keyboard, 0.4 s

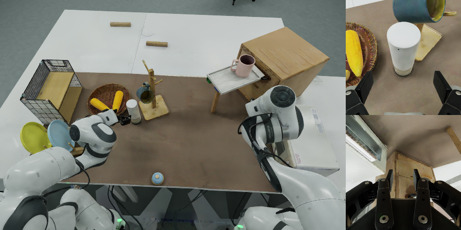R 402 795 555, 22 86 46, -87 -5 49, 38. L -272 946 636, 35 64 69, 90 -1 -44, 88. Camera 1126, -1 83 55, 100 1 0

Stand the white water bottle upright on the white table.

L> d12 f17 w24
